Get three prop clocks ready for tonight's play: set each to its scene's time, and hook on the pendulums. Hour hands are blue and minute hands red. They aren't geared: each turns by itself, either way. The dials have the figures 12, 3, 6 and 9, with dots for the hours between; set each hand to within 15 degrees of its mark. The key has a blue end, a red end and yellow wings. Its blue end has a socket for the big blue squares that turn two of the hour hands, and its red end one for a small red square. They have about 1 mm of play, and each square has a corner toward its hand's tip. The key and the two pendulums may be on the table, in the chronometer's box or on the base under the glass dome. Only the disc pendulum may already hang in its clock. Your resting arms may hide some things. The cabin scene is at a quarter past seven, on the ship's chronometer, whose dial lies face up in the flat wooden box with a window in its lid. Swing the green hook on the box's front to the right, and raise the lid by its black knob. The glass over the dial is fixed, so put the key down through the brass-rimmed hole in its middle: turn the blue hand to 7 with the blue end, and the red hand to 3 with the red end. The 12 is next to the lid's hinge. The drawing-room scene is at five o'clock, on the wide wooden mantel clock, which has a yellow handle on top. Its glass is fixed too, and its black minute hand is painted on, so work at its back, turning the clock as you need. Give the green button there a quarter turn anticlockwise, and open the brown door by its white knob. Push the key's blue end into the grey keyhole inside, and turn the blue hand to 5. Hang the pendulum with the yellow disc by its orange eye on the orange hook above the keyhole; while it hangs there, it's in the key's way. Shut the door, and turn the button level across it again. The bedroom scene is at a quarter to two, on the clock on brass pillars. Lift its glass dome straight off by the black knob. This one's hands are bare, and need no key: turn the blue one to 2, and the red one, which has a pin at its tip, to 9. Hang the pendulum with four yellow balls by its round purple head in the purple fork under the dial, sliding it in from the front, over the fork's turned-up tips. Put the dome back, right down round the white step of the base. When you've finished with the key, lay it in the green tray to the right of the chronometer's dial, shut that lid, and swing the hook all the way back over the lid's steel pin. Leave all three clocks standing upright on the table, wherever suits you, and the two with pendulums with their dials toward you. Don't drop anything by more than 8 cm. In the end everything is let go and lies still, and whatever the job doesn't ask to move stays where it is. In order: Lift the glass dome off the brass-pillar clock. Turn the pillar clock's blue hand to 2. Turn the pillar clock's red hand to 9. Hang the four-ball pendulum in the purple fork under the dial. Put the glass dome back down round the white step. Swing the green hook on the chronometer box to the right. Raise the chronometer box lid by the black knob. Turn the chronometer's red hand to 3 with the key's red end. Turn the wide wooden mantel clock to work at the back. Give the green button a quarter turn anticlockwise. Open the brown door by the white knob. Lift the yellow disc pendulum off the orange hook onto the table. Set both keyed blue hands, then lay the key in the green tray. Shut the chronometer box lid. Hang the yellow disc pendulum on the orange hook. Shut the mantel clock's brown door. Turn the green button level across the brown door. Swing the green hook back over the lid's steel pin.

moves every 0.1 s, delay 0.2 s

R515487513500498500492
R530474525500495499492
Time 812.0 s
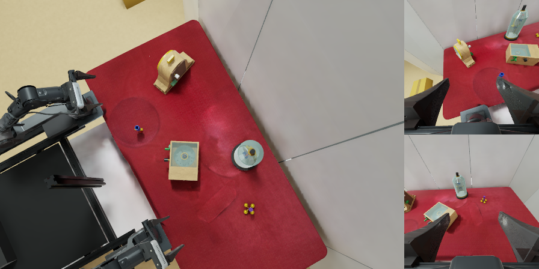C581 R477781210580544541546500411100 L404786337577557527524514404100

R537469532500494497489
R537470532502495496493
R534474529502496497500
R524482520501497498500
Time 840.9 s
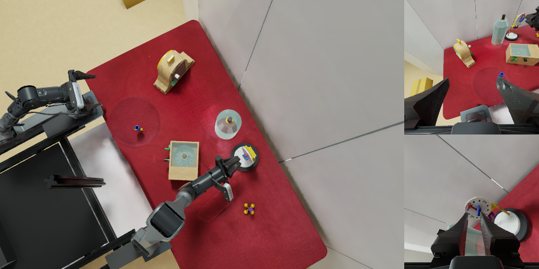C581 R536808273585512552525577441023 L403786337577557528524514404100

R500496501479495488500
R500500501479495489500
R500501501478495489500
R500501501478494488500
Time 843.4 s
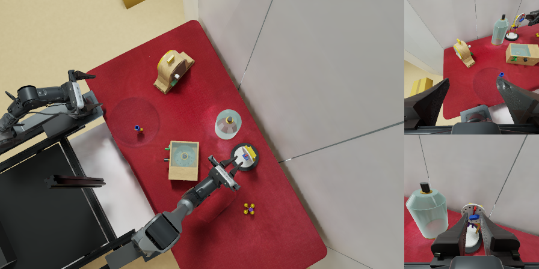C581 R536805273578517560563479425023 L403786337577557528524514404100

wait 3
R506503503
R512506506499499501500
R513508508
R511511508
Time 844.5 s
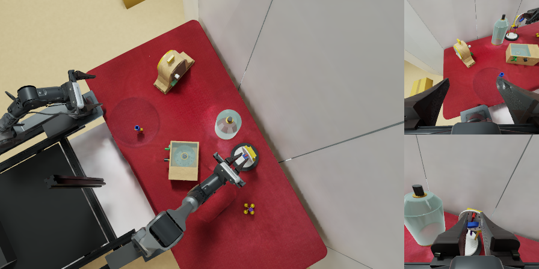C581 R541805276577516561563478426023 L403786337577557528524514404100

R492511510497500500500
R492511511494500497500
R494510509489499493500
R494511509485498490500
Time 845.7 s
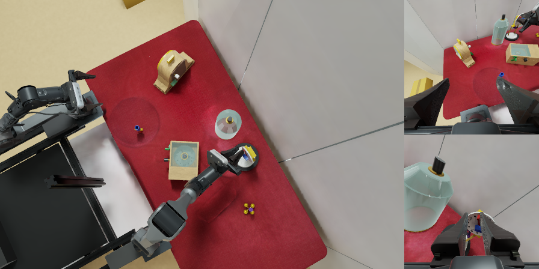C581 R537809284577516562555435448023 L403786337577557528524514404100

R497518502481498487500
R498518501481498487500
R499519500481498487500
R500519498481498487500
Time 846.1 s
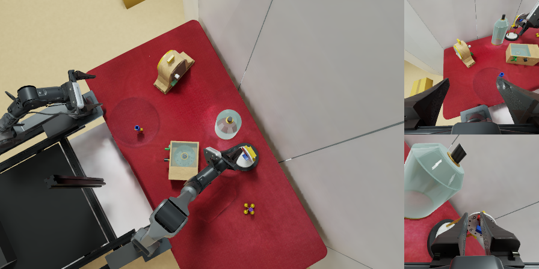C581 R536812285577516562545417466023 L403786337577557528524514404100

R500519497481498487500
R500518497481497487500
R500515497487498492500
R499511498493499497500
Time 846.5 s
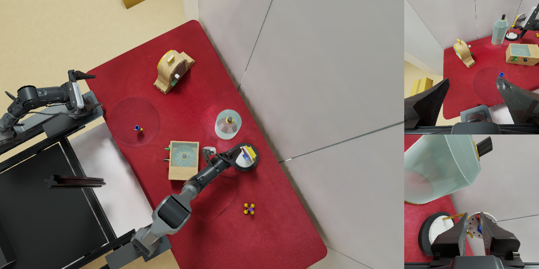C581 R536816285577516562529405489023 L403786337577557528524514404100

R499509498
R499508498
R500502498
R501495498500501500500
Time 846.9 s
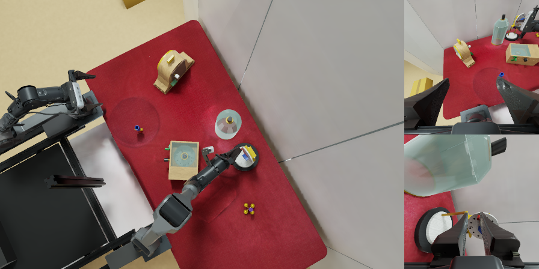C581 R536817285577516562525403494023 L403786337577557528524514404100

R496496495
R492496492
R489498490
R491498492
R493497493
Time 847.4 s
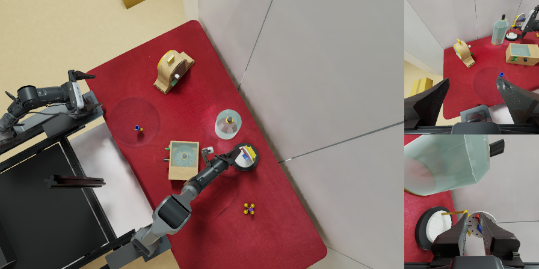C581 R535817283576517562525403496023 L403786337577557528524514404100

R492496494
R491496493
R491496493
R491496493
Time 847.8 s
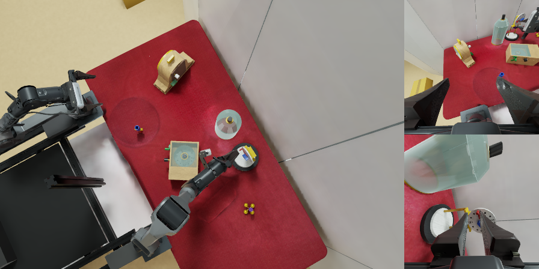C581 R533816282577517562525403496023 L403786337577557528524514404100

R494497494
R496497496
R497497498
R498497498
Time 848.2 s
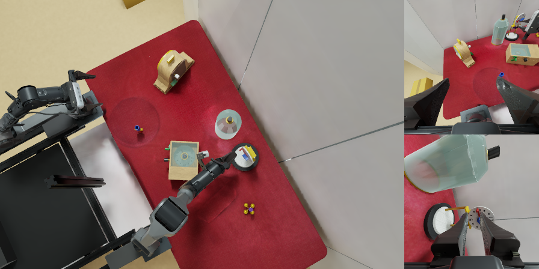C581 R531816280577517562525403496023 L403786337577557528524514404100

R498498498
R498498498
R498498498
R499499499
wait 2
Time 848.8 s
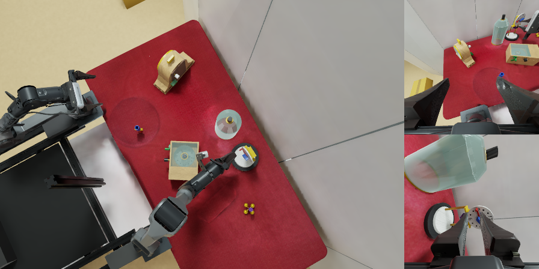C581 R531815280577516562525403495023 L403786337577557528524514404100

hold
hold
R506495488506499505500
R513490476513498509500
R514488466517497513500
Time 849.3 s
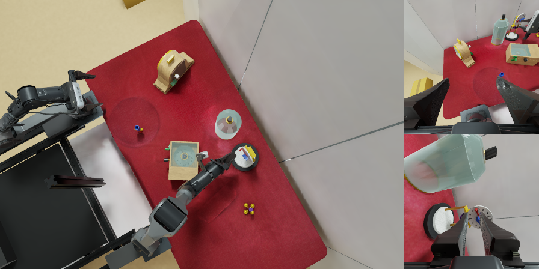C581 R531815280577516562525403493023 L403786337577557528524514404100

R512489464518496515500
R505492464517496516500
R502494464516495517500
R500500464515496519500
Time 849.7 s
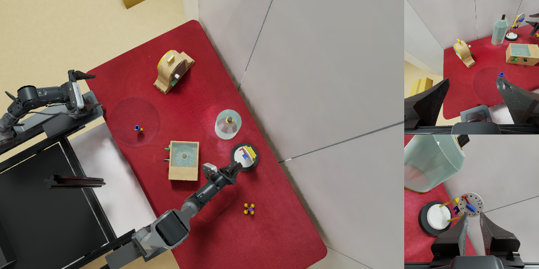C581 R536809267574513565540412473023 L403786337577557528524514404100

R499504464514496520500
R501514464512497522500
R504522465511497523500
R503519477506498516500
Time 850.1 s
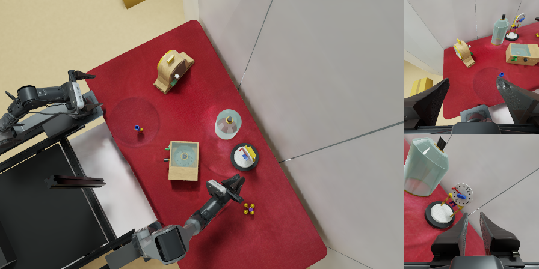C581 R538808254570516570557429458023 L403786337577557528524514404100

R503521476506499516500
R504522471506500518500
R503525463508500522505
R500526461508500523500
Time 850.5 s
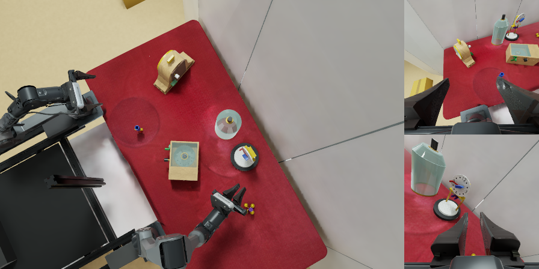C581 R539813245567521571569446452023 L403786337577557528524514404100

R499520473505500516500
R496520473504501516500
R495522469504502518500
R496519474503501515500
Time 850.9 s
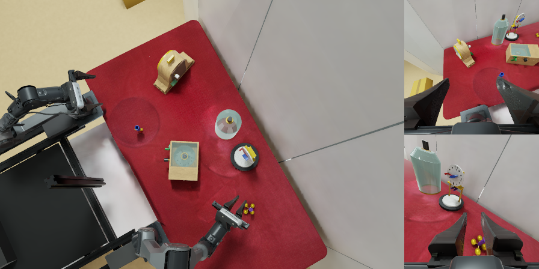C581 R538818234563528573577466446028 L403786337577557528524514404100

R492521472504501516500
R490522468504502518500
R492519473503502515500
R503525478502499512500
